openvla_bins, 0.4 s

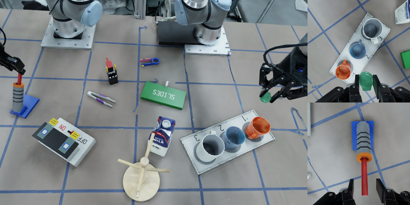R -503 -121 731, 0 35 94, -94 -31 12, 45. L 332 -20 577, -8 51 86, -84 -49 21, 27. Camera 772, 8 -51 -86

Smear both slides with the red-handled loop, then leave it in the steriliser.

128 127 125 128 128 128 128 128 128 128 128 128 128 0
